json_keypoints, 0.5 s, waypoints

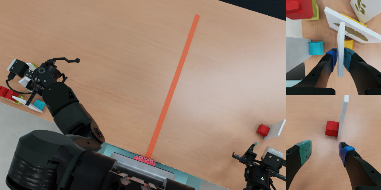R 239 -342 77, 86 -12 -49, -10 -99 7, 37. L 189 426 93, -1 51 -86, 100 -7 -5, 5. Camera 48 -2 915, 26 9 -96, 34 -94 0
{"right": {"points": [135.9, -327.0, 136.0, 242.4, -313.3, 75.2, 236.4, -370.3, 79.0]}, "left": {"points": [190.8, 365.4, 196.1, 202.0, 425.1, 91.8, 176.8, 426.9, 93.2]}}

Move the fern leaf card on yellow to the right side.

{"right": {"points": [141.6, -295.6, 159.6, 246.1, -259.8, 104.3, 254.9, -316.4, 115.1]}, "left": {"points": [185.7, 362.0, 222.7, 200.5, 419.7, 118.0, 180.9, 423.5, 119.2]}}
